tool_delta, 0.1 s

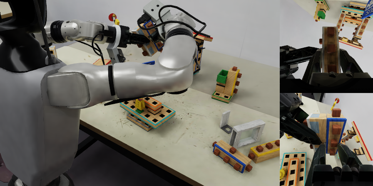R 49 288 745, -32 50 80, 73 -41 55, 23. L 13 306 752, 88 32 36, -46 32 83, 31. Camera 541, 0 55 83, 100 0 0

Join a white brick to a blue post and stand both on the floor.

R500500500500500500506 L503500500500501500469
